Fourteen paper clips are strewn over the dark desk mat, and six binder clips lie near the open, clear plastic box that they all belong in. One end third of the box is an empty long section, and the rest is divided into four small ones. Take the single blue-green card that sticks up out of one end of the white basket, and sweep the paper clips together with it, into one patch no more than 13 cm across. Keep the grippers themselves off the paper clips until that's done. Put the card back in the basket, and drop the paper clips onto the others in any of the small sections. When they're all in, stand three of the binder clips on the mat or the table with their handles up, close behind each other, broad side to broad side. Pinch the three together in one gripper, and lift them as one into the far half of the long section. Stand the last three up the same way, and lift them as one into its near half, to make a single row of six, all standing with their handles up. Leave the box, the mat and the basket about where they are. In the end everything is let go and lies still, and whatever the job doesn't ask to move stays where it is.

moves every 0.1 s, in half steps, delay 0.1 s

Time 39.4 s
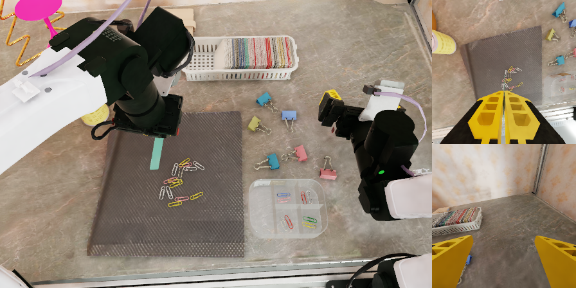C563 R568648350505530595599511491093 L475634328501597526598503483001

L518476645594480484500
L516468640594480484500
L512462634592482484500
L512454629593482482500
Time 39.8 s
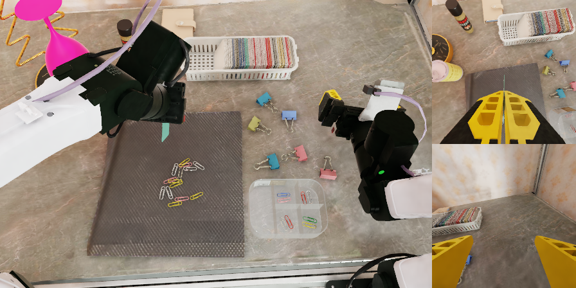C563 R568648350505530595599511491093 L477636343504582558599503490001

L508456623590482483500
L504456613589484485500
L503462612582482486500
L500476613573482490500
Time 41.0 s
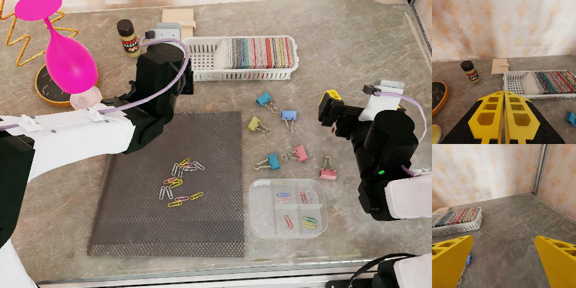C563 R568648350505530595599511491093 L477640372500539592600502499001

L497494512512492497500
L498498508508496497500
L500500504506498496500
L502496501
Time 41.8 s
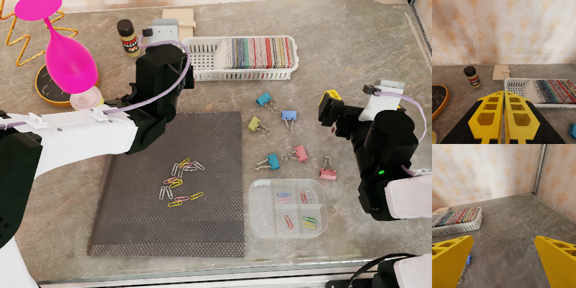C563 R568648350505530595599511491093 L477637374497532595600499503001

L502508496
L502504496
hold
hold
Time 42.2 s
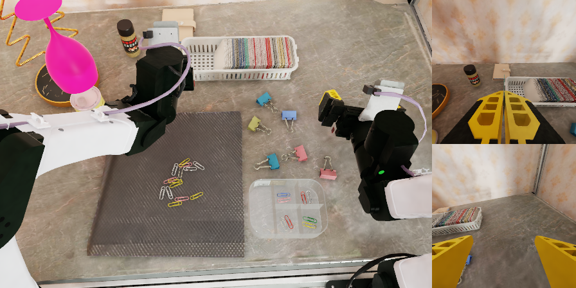C563 R568648350505530595599511491093 L477638373497533594600500503001

hold
L507498528503500484500
L511496556506498468500
L519490582510498451500
L521468601517496440500
L523464588520498443500
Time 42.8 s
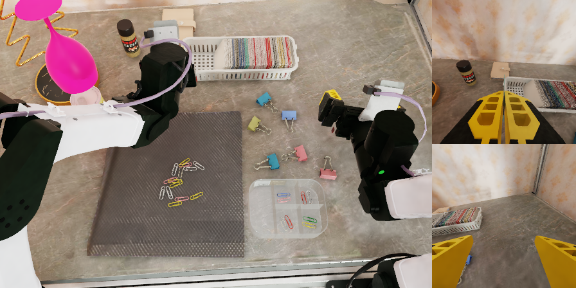C563 R568648350505530595599511491093 L477643380498534594599490506001

L522472570520500452500
L520502542515504467500
L516522527513504477500
L512532521509504485500
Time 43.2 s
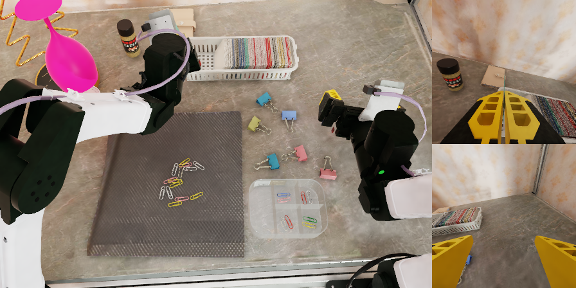C563 R568648350505530595599511491093 L479645388500530596596473508001

L509534518509504486500
L505526513510504489500
L503518512510504489500
L498516510506504492500
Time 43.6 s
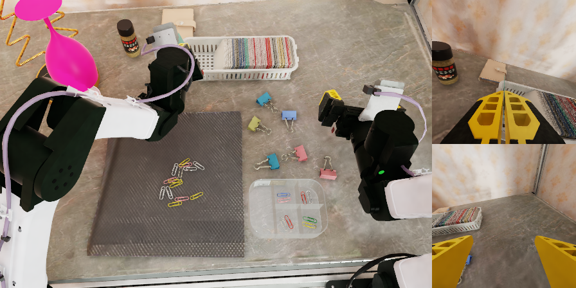C563 R568648350505530595599511491093 L479654389501529596595471508001

L496522509503504493500
L495518506503504495500
L497512505503504495500
L500504504503504495500
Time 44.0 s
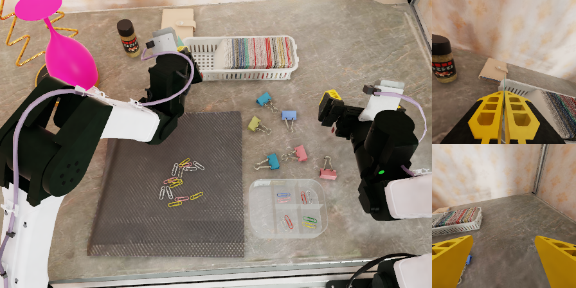C563 R568648350505530595599511491093 L479656390501527596595470507001

L500504504
L500504504
L500504504
L500504504
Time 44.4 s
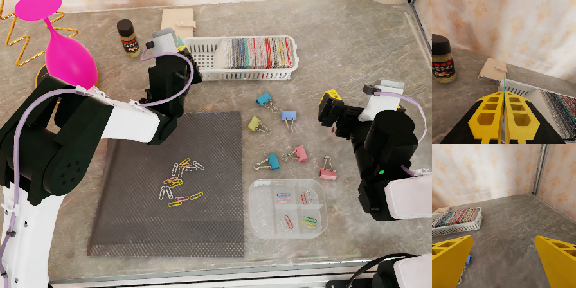C563 R568648350505530595599511491093 L479656390502526596595469507001

hold
hold
hold
hold
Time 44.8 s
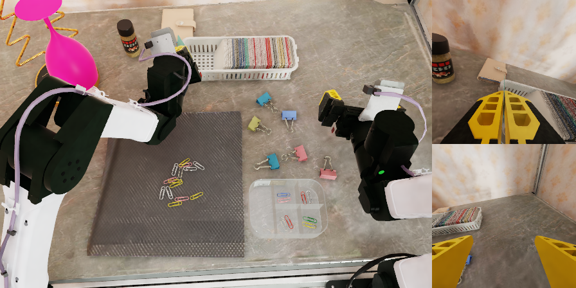C563 R568648350505530595599511491093 L479657391504526597594467505001

hold
L501502498497500501532
L501502498497500501532
L501502498497500501521
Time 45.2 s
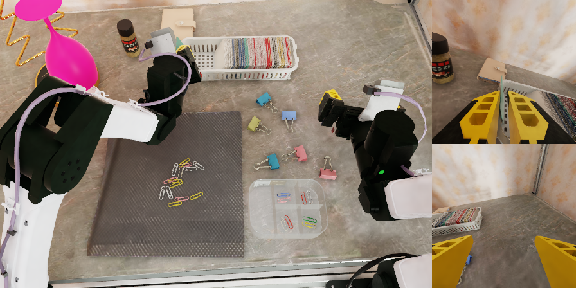C563 R568648350505530595599511491093 L479657391504526597594467505021

hold
hold
hold
L501494485
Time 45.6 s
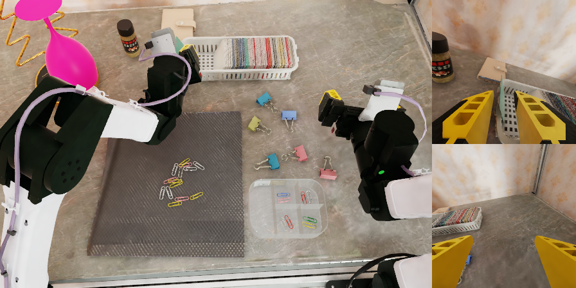C563 R568648350505530595599511491093 L479657391504526596594467505032

L502486472
L500470453
L501440447
R478502490484494497500 L505418438507500499500
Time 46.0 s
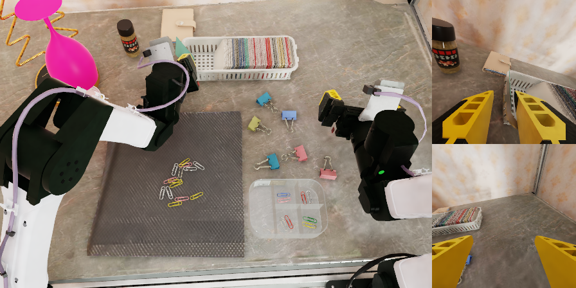C563 R568648350505530595599511491093 L476661385503532595595470507032

R457506478470488493500 L509406434508500497500
R441508466456482490500 L502406415501508507500
R440514458447482486500 L490414396492514516500
R446532450440484483500 L479428375482522529500
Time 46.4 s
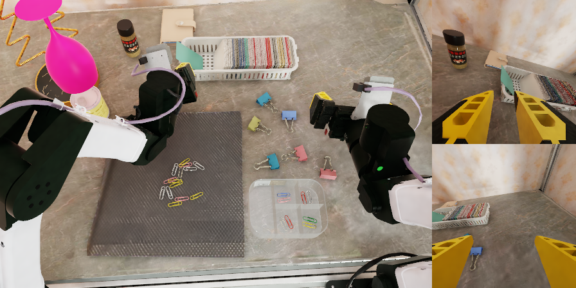C563 R560645348498538592600509498093 L477654374506534594596471504032

R450542441434484480500 L480442364473532538500
R452532442438484482500 L485462354466540544500
R454514447446484483500 L484480346460546547500
R452502451451486486500 L468492348457546548500
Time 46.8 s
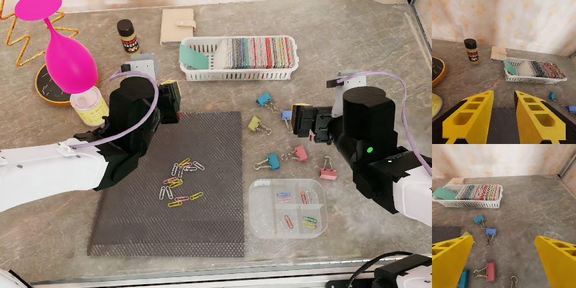C563 R550646343492561579600502509093 L472644354512546588599485495032

R450500452453486487500 L452498353457544548500
R449500454455486488500 L430500367460538539500
R448508456453484487500 L414502378460532530500
R445516457454478485500 L394506392461526521500
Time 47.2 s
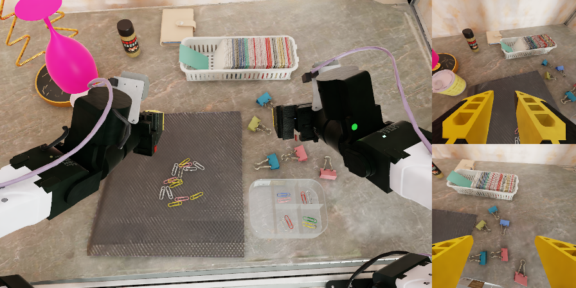C563 R540641339487574566598500519093 L465639334519563575597498477032

R437514459458472485500 L385504402461524517500
R428516455464452478492 L390504406465528512505
R423520453470432470492 L400500407467532509505
R422528450473414463488 L409492411472532507525
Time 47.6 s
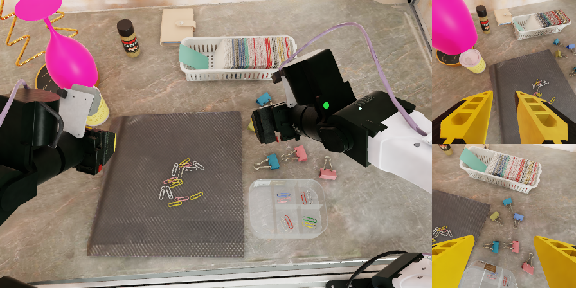C563 R529642336483584551594497535088 L444639323517576563597500474035

R420532449475404459492 L417482414480532506522
R419532451478398458489 L412466434489526508533
R420532454478396457493 L402458449499520513522
R425532453478396457489 L440462467504520511512
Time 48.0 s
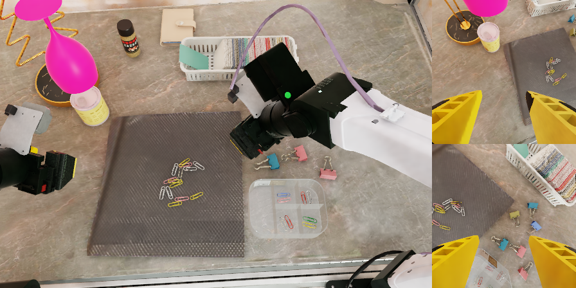C563 R514646331481592533563486576072 L422639312514585551597500474079

R427534452478396457493 L483472479506524507500
R433536449476398458489 L519480487504526502500
R439538447475398455493 L519478493504520500500
R442536444473398454489 L514478498506514501500
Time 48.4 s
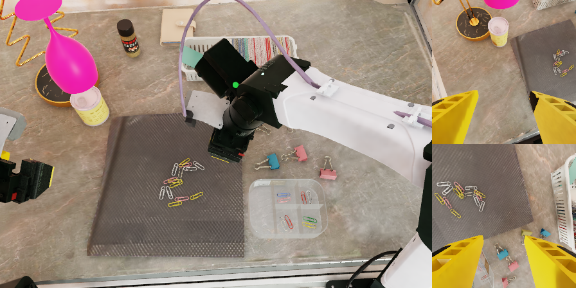C563 R501649329485596521523483596060 L418638310515585550595502469079

R447536440471398453492 L511476501506510501500
R441536448474402457489 L509478500506508501500
R435538456479406461493 L504484500504504500500
R463554461480432468500 L505490498
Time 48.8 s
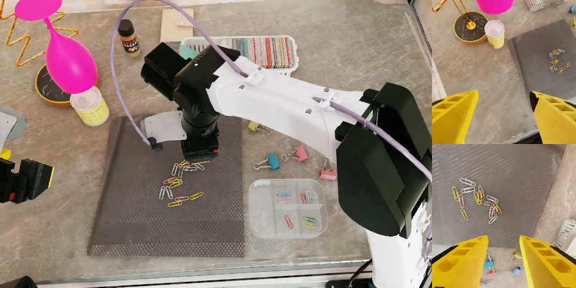C563 R486653327493599512474487596046 L419636310517584551594502465079

R497570459480456473500 L503494499
R527556462482476476500
R528536469484486482500
R529526472486492482500
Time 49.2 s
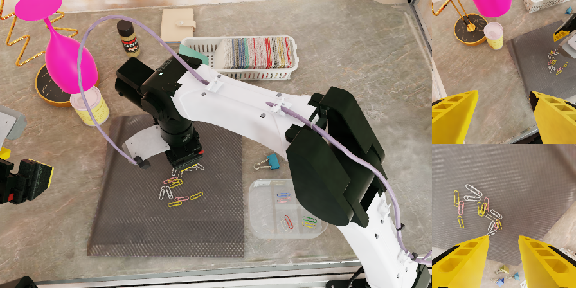C563 R480659325498600508452492587044 L419635310517584551593503464079

R528526473485494484500
R529524472485496484500
R529524472485496484500
R525524474487498485500
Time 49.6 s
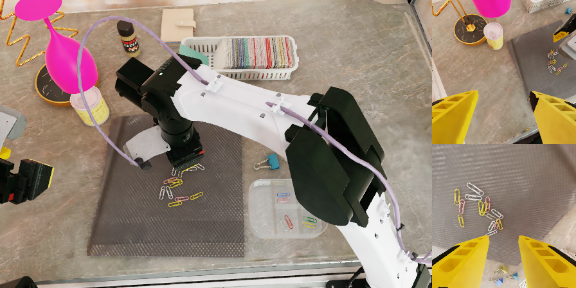C563 R481659325499600508451493587044 L419635310517584551593503464079

R522518477490498489500
R515512483493498492500
R508504488495500496500
R500498496
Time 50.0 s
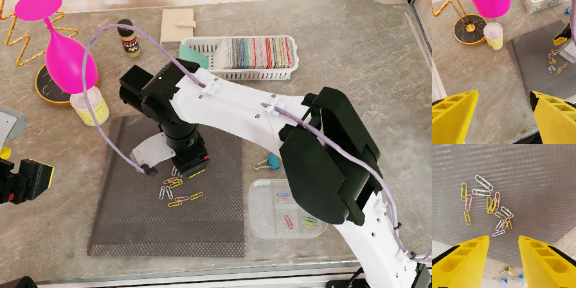C563 R484662322505600503450500587044 L419635310517584551593503464079

R496498498
R496498500
R495496502
R494496504
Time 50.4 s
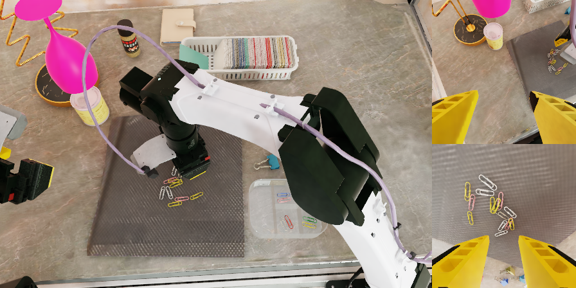C563 R484662322506600502450501586044 L419635310517584551593502464079

R496496505
R496496505
R496496505
R496496505
R496496505
R496496503
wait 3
R496518505501512503500
R493534510501522503500
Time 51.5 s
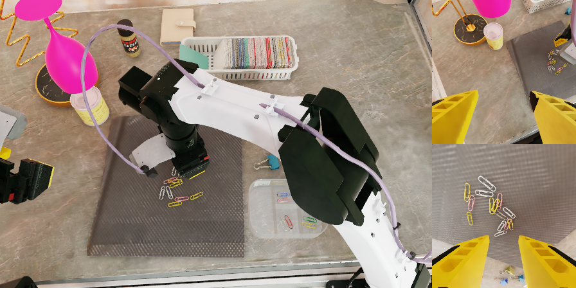C563 R484662322505600502450501587044 L419635310517584551593502464079

R491546514501526503495
R492556512501524503495
R498554508499516502500
R504548502500512500500
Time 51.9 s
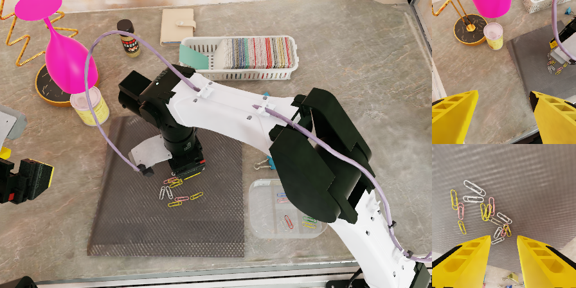C563 R482667323505600502458500591039 L419635310517584551593502464079

R504534502500508500500
R504524502
R505518504
R505516503
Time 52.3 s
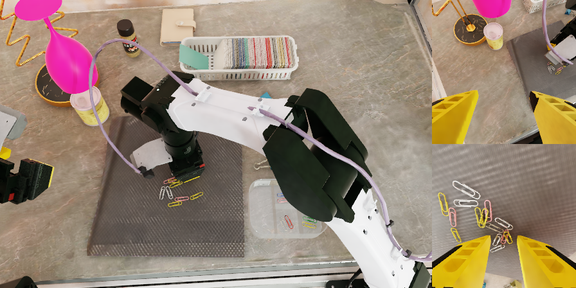C563 R482670323505600502460500592039 L419635310517584551593502464079

R505516503
R505512503
R504508502
R502506501
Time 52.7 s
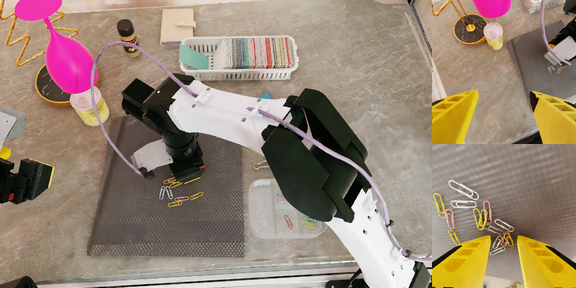C563 R482671323505600502461500592039 L419635310517584551593502464079

R500506500
R503506499500500500495
R503506499500500500495
R503506499500500500494
R503506499500500500494
R503506499500500500494
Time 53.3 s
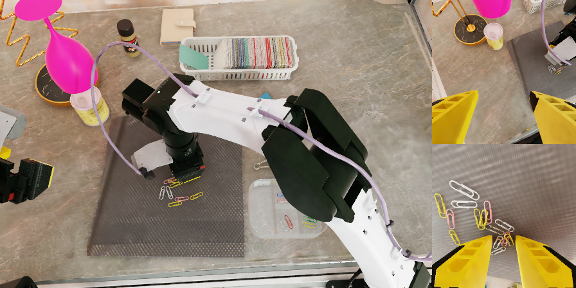C563 R482671323505600502461501592033 L419635310517584552593502464079

R503506499500500500494
R503506499501500498494
R503506499501500498494
R504506502501500498494
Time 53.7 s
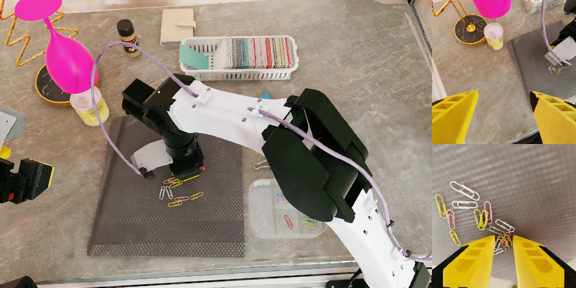C563 R482671322505600501461501592025 L419635310517584552593503464079

R504506502501500498494
R504506502501500498494
R504506502501498498494
R504506502501500498494
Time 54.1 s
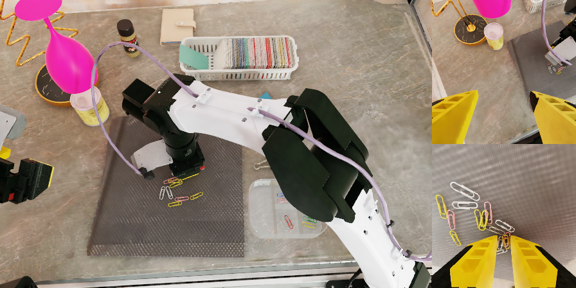C563 R482671322505600501462501592017 L419635310517584552593503465079

R504506502501498498494
R504506502501498498494
R504506502501498498495
R504506500501498498495
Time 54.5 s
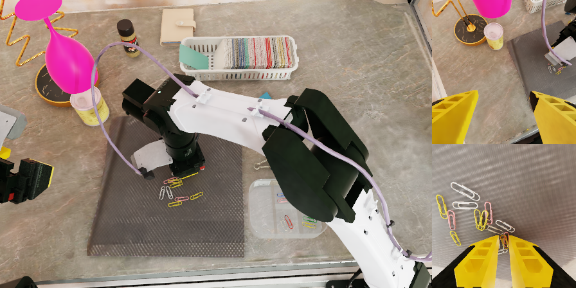C563 R482671322504600501462501592014 L419635310517584552593503465079

R504506502501498498507
R504506502
R504506500
R504506500
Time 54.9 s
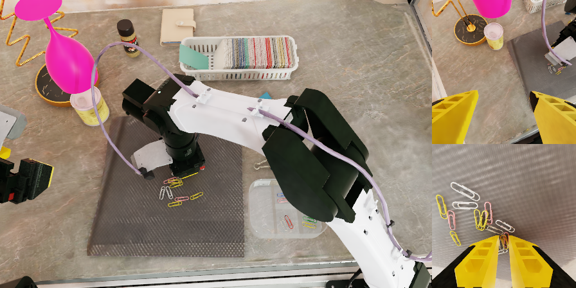C563 R482671322504600501462501592013 L419635310517584552593503465079

R504506502
R504506500
R504506500
R504506500
R504506500
R504482500
R504456500
R525438499
R548418496
R585404494
R613390491504500502500
R616398493505518503500
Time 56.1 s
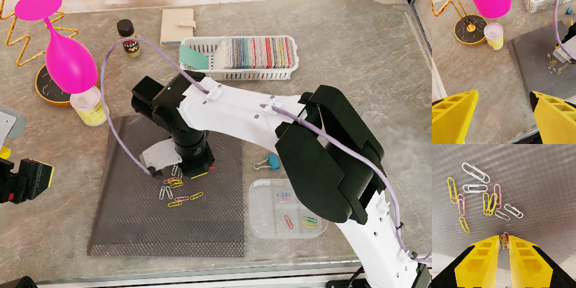C563 R490667321507600500464503593013 L419635310517584552593503465079

R608416496505536503500
R597440495504560502500
R592456497504580502500
R586460501505596503500
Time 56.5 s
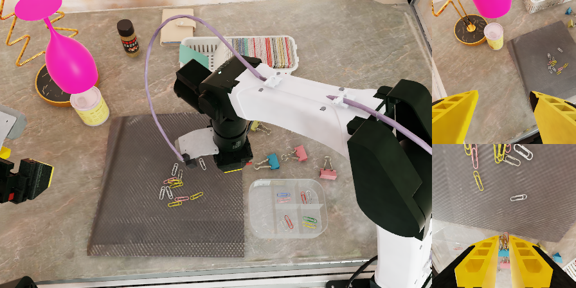C563 R507659320507600498483503599013 L419635310517584552593503465079

R580458504507604503500
R579456506509608504500
R579456506511608505500
R578458504511606505500
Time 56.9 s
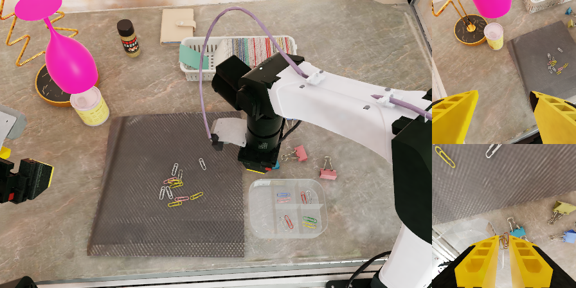C563 R522658319507600493540503592013 L419635310517584552593503465079

R576460503512602503500
R567464489510582502500
R562468476510562502500
R551470458510536502500
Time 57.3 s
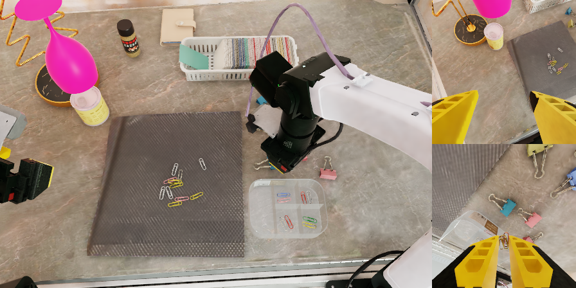C563 R533657318505600492573502568013 L419635310517584552593503465079

R543470447510520502500
R536472442511508505500
R534476441511504505500
R526488459509502504500
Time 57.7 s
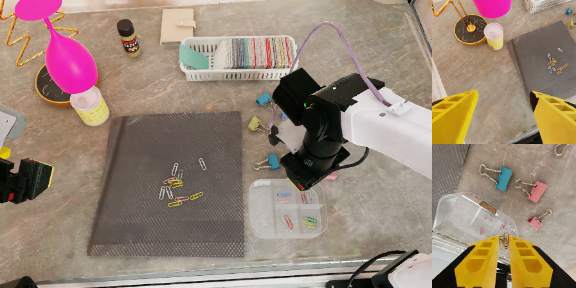C563 R540656308504600492580501559013 L419635310517584552593503465079

R515500478509500504500
R504514495508500502500
R499522502508500502500
R496508509509500504500
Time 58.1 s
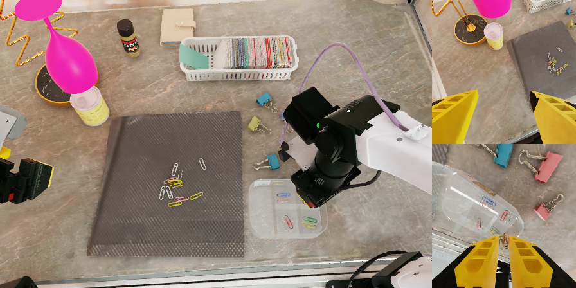C563 R544659303504600491581501559013 L419635310517584552593503465079

R495496511509500504500
R494490513507500503500
R498488510506498501500
R499488506
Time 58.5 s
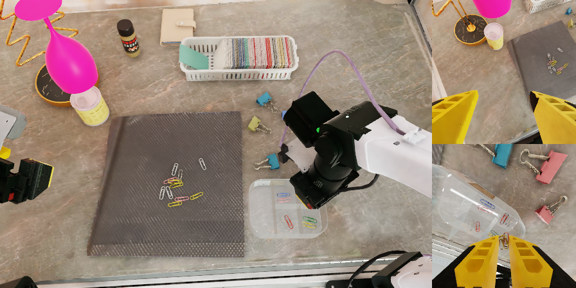C563 R543661303503600493581501558013 L419635310517584552593503465079

R499488506
R500488504
R500488504
R498488504
R498488504
R498490504
R498492504
R499494502
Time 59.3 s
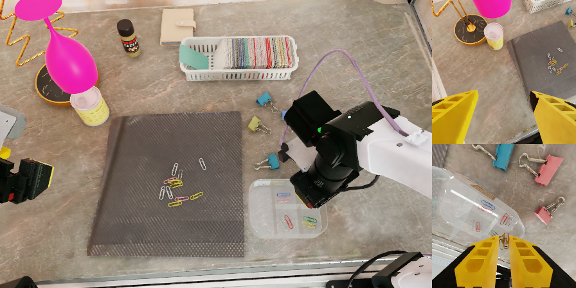C563 R543660303502600495581501558013 L419635310517584552593503465079

R499496502
hold
hold
hold
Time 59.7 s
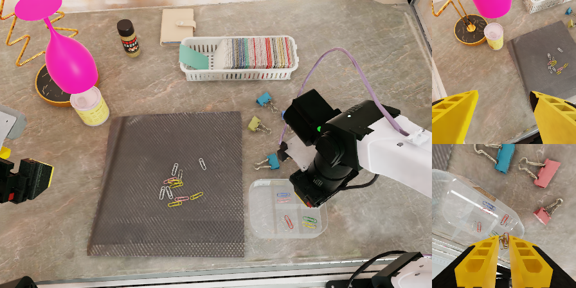C563 R543660304502600495581501559013 L419635310517584552593503465079

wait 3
R500500504
R501500507500502500500
R500500509
R500502509
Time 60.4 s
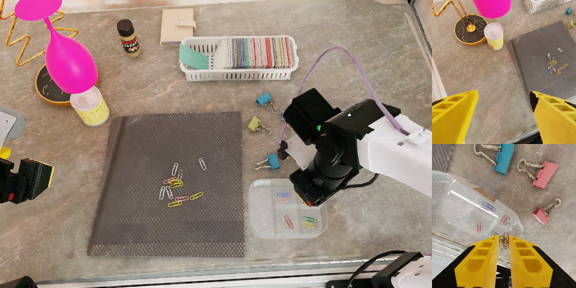C563 R543659304502600496581500559013 L419635310517584552593503465079

R501504507
R503506504
R504508502496500498514
R504508500496500498509
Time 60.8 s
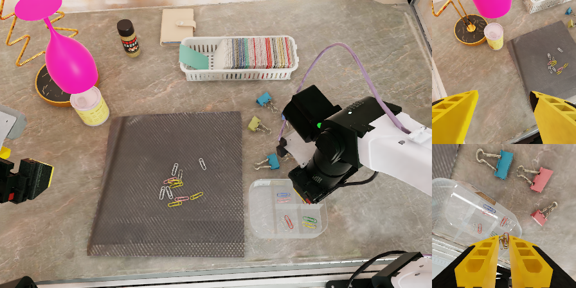C563 R542658305502600497581500559016 L419635310517584552593503465079

R504508500496500498508
R504508500
R506506496495500497506
R507504494495500497505
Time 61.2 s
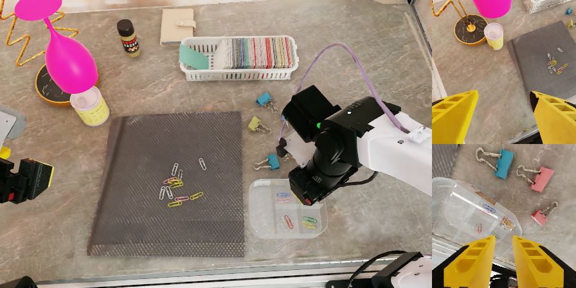C563 R542659305502600496581500559027 L419635310517584552593503465079

R500472500
R492442507500502500500
R457442517501506503507
R428462517500510500507
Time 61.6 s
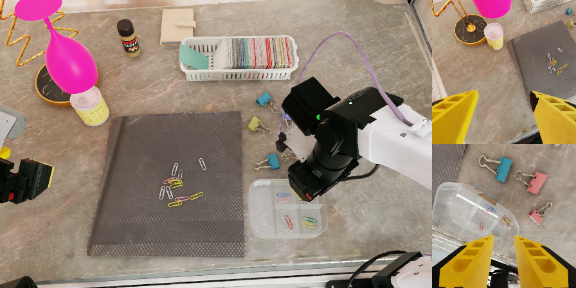C563 R541654307502600497581500559032 L419635310517584552593503465079

R396494515495516497513
R377514517493524497510
R368520526495530497515
R363518533498534499510
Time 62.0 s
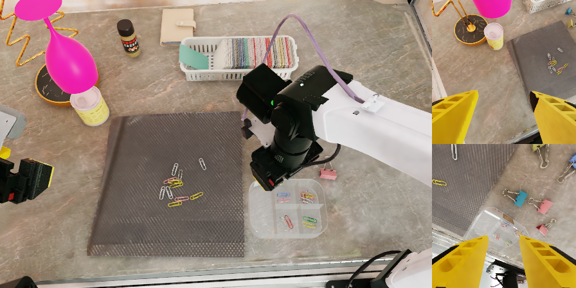C563 R523651311503600496582500558049 L419635310517584552593503465079

R363516533500534500515
R364518531498532499510
R365518529498530499515
R362522530498528499510
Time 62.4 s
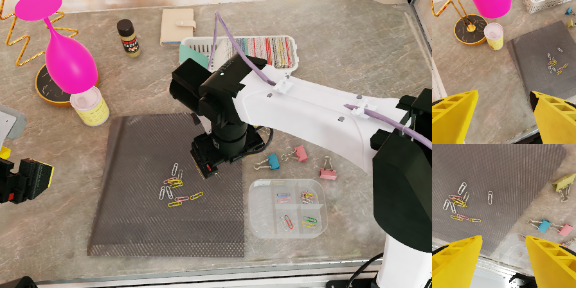C563 R496654320500600497588501548070 L419635310517584552593503465079

R397540518496522498509
R430558507495518496500
R477550493493514492500
R492532494494512495500
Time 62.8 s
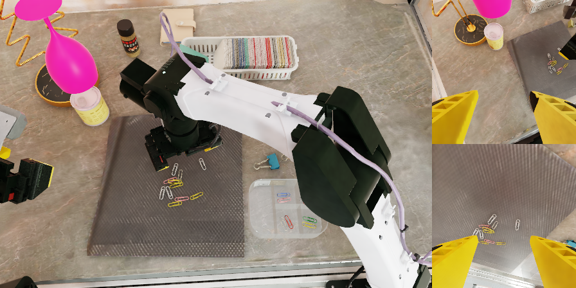C563 R481659323499600497590502543079 L419635310517584552593503465079

R498512495497510496500
R496504494498508499500
R496506494498506499500
R499508493
